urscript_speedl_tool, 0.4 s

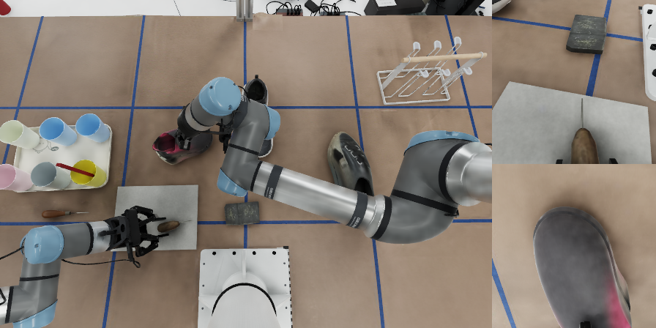R -198 752 304, -49 87 7, -3 6 -100, 0. L -246 832 37, 60 79 15, 24 0 -97, 46. Camera 859, 1 96 27, 100 -1 0

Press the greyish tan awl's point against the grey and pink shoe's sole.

speedl(in_tool([0.000, 0.000, 0.000, 0.00, 0.00, 0.00]), a=5) # right
rq_move(255) # right
speedl(in_tool([-0.003, 0.000, 0.004, 0.00, 0.00, 0.00]), a=5) # left
rq_move(121) # left
